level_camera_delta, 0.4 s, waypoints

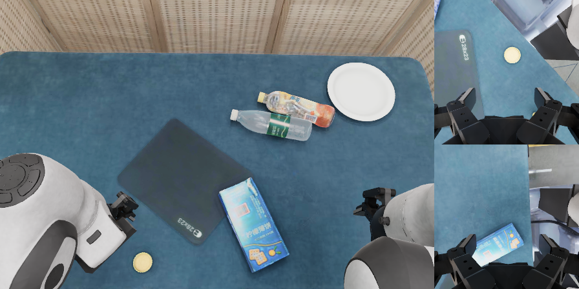R 263 574 40, -2 100 -3, -11 -3 -99, 85. L -198 673 61, 7 99 -9, -70 -1 -72, 80. Camera 867, 2 94 35, 100 -2 0

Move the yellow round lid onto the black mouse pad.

L522603451491557492500
